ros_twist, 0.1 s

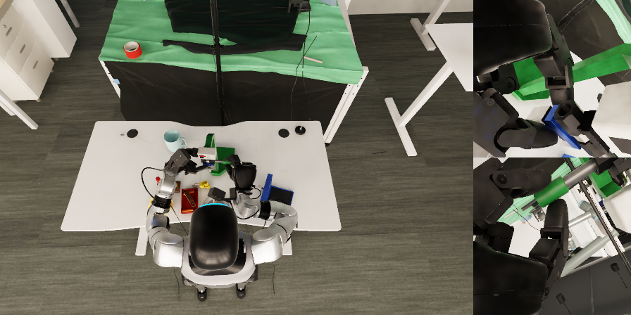R 332 -38 280, 83 40 -40, 47 -10 88, 16, tips 4 72 129, 2 96 125, -44 44 62. L 345 47 251, -12 -90 -42, -99 13 1, 17, tips 17 -69 128, 17 -90 131, -33 -36 59. Camera -162 -46 1157, 50 -2 -86, -5 -100 0

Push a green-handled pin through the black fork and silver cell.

right_twist: {linear: {x: -0.007, y: -0.017, z: 0.004}, angular: {x: -0.03, y: 0.01, z: -0.04}}
right_gripper: {position: 0.000}
right_thumb: {thumb_x: 0.000, thumb_y: 0.000, thumb_z: 0.000}
right_index: {index_x: 0.000, index_y: 0.000, index_z: 0.000}
right_middle: {middle_x: 0.000, middle_y: 0.000, middle_z: 0.000}
left_twist: {linear: {x: -0.001, y: -0.004, z: 0.002}, angular: {x: 0.06, y: -0.06, z: 0.01}}
left_gripper: {position: 0.000}
left_thumb: {thumb_x: 0.000, thumb_y: 0.000, thumb_z: 0.000}
left_index: {index_x: 0.000, index_y: 0.000, index_z: 0.000}
left_middle: {middle_x: 0.000, middle_y: 0.000, middle_z: 0.000}
